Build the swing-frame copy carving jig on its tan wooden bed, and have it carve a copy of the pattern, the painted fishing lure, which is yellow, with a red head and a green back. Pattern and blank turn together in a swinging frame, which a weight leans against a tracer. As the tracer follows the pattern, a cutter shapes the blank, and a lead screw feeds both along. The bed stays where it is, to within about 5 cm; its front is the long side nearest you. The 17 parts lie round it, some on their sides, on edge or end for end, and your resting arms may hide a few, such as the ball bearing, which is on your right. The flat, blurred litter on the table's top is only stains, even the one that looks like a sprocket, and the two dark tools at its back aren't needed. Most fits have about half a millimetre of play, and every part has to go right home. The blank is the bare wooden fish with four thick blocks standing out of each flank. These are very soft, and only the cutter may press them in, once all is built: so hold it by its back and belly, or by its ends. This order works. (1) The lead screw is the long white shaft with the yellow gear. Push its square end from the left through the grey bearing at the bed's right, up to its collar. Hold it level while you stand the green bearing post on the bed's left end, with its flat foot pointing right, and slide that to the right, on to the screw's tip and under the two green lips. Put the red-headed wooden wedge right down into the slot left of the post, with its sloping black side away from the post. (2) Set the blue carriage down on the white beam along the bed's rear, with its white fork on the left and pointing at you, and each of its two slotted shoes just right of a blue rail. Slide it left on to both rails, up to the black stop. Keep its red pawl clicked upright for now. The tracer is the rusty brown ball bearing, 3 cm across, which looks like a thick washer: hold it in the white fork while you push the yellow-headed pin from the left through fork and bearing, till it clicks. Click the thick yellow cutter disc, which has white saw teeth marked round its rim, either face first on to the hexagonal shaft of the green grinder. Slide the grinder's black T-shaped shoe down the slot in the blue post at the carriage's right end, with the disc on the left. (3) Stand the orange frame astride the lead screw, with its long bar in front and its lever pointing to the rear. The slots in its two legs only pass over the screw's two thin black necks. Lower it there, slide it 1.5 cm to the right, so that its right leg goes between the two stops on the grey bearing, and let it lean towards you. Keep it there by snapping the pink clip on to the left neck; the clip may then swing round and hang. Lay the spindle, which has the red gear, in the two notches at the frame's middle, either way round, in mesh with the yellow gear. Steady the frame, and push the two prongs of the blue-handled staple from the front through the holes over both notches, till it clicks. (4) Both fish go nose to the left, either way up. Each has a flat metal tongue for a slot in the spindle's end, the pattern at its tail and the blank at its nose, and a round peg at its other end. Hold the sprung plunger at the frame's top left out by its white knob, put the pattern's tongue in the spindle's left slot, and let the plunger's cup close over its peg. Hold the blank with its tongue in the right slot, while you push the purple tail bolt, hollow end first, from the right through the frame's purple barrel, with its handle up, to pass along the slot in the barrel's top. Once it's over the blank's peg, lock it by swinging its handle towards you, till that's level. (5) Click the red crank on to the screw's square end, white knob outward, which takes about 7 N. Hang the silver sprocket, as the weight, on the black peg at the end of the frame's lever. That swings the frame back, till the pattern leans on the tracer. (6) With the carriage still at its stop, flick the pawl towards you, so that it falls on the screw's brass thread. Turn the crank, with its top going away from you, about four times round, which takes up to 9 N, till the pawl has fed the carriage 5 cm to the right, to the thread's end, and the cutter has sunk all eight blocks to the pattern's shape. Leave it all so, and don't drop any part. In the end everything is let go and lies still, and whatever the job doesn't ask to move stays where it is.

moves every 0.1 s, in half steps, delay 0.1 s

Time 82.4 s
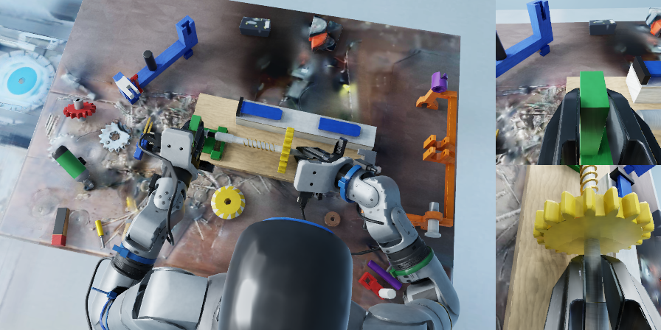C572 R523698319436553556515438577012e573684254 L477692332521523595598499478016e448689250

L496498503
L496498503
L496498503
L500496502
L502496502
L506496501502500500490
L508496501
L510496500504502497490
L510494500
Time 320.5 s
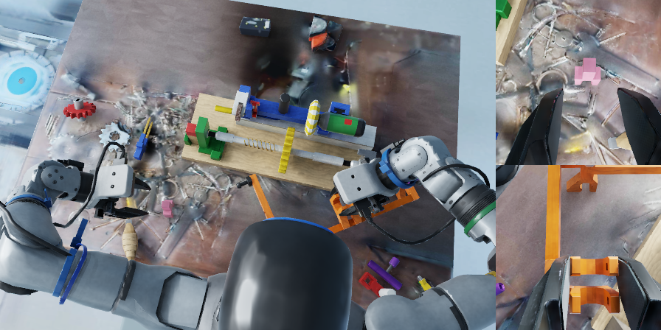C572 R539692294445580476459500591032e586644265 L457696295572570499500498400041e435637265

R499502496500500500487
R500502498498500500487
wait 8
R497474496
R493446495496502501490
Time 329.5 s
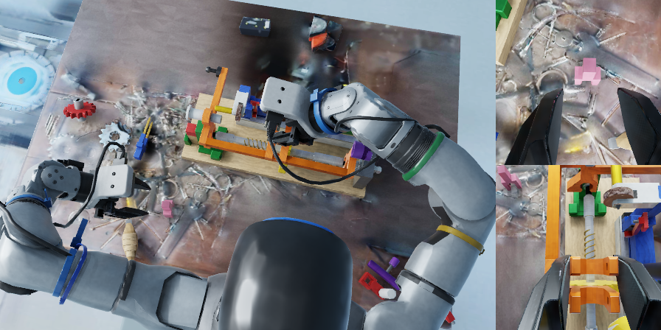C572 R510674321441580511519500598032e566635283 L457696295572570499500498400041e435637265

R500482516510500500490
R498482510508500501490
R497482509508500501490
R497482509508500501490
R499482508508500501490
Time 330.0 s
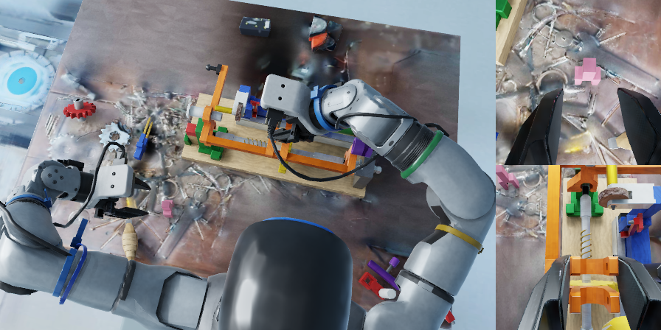C572 R510674322441580512519500598032e565635283 L457696295572570499500498400041e435637265

R499482508508498501490
R497482509509498503490
R497482509509500503490
R499482508508500501490
R499482508506500501490
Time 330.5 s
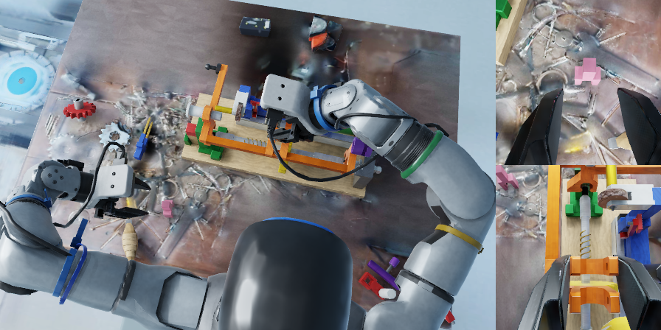C572 R510674322441580512519499598032e565635283 L457696295572570499500498400041e435637265

R499482508506500501490
R500482510506500501490
R499482508508500501490
R499482508508500501490
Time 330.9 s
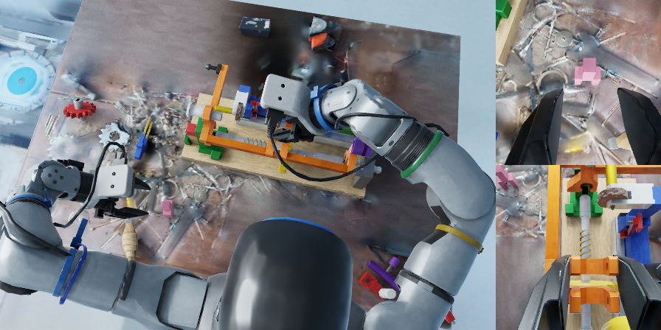C572 R510674322441580512519500598032e565635283 L457696295572570499500498400041e435637265

R499482508508500501490
R499482508508500501490
R499480508509500503490
R499484508509500503490
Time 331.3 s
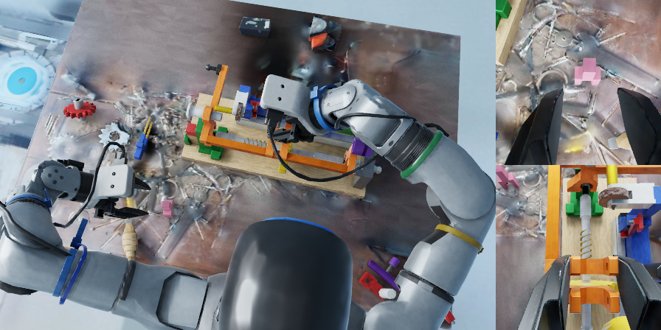C572 R510674322441580512519500598032e565635283 L457696295572570499500498400041e435637265

R499486508507498503490
R499488508506498501490
R499488508506500501490
R501490508506500499490
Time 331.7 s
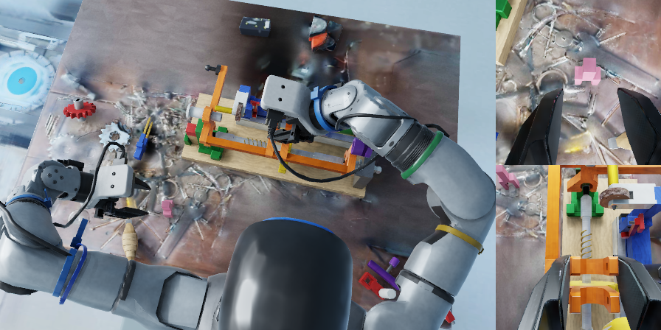C572 R510675322441580511519500598032e565635283 L457696295572570499500498400041e435637265

R501492508
R499496508506500501490
R497500509508500501490
R497500509509500503490
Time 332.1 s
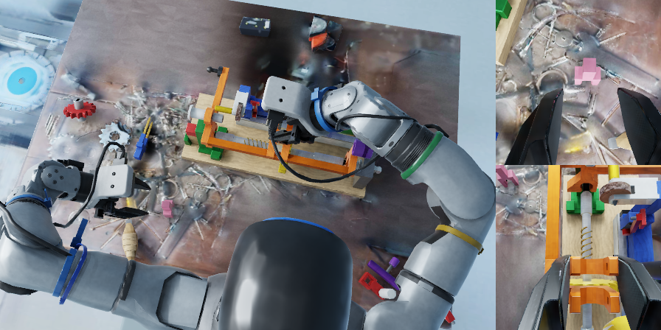C572 R511676322441580511519500598032e565636283 L457696295572570499500498400041e435637265

R495500507509498503490
R497500507509498503490
R497498509508498501490
R497492509508498501490
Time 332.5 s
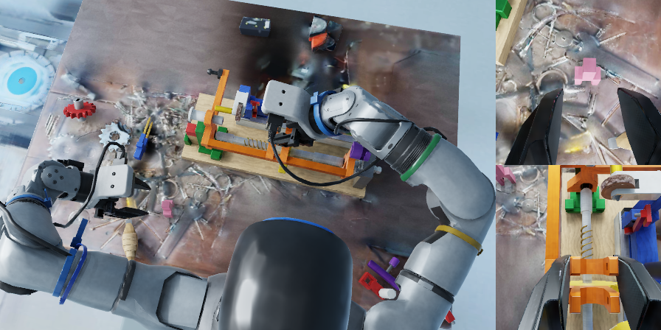C572 R511679322440579512519500598032e566637284 L457696295572570499500498400041e435637265

R498488510508500501490
R499486508506500501490
R499486508506500501490
R499486508506500501490
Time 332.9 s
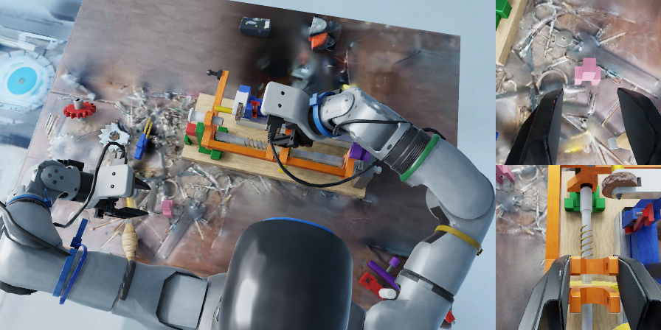C572 R511679322441580512519499598032e566638284 L457696295572570499500498400041e435637265

R499486508506500501490
R499486508506500501490
R497486509506500501490
R501486508506500501490
R503484508506500501490
R507486509506500501490
R509486509506500499490
R509488509506502499490
R510490511506502499490
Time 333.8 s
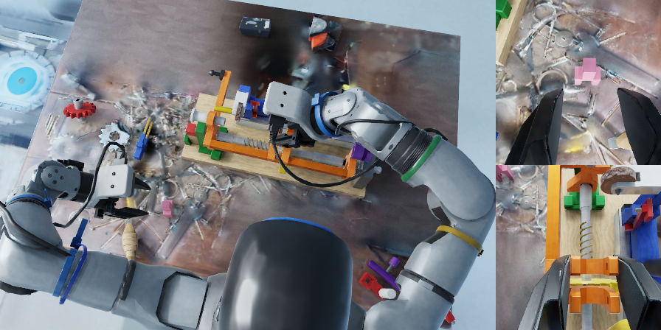C572 R511679322441580512519500598032e566638283 L457696295572570499500498400041e435637265

R512490510508502497490
R514492512506504497490
R512492512506504497490
R512492512506504497490
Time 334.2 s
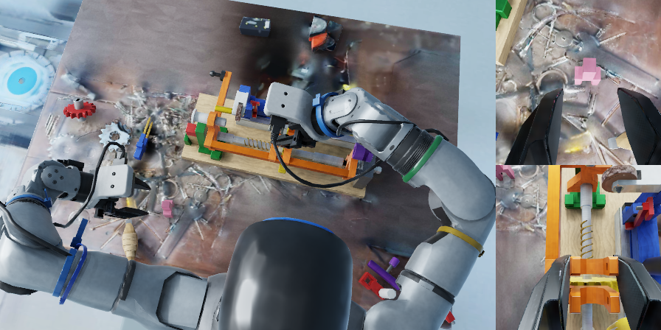C572 R512679321441580512519500598032e567638283 L457696295572570499500498400041e435637265

R512492512506504497490
R512492512506504497490
R512492512506504497490
R512492512506504497490
R510494511506504497490
R506494511506502497490
R505494509506502497490
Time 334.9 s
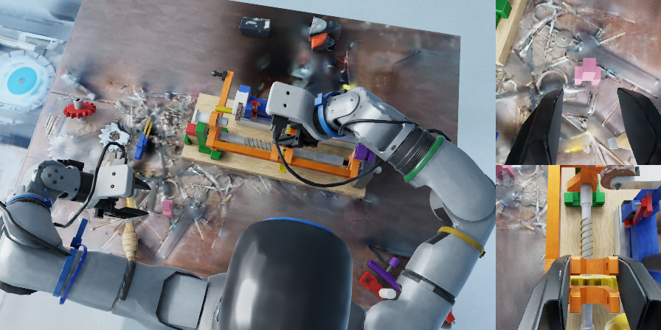C572 R513679321441580511519500598032e567638283 L457696295572570499500498400041e435637265

R505494509506502497490
R503494510506502499490
R503494510506502499490
R497490505504500501490
R492490501503498504490
R492490501
R494490501
R498492502
R500492502502500502490
R502494502
